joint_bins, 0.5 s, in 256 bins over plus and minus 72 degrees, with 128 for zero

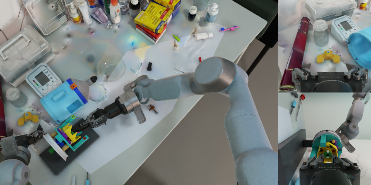R joints 0 63 -99 60 -34 27 61, 494 31 120, 12 99 -1, 2 0 100, 21. L joints 18 -41 49 -83 -78 22 -15, 638 172 43, 65 -29 -70, -41 -91 1, 100. Camera 126 24 1280, 28 -21 -94, -59 -81 0

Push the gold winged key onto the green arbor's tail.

128 128 128 128 128 128 128 34 128 128 128 128 128 128 128 253
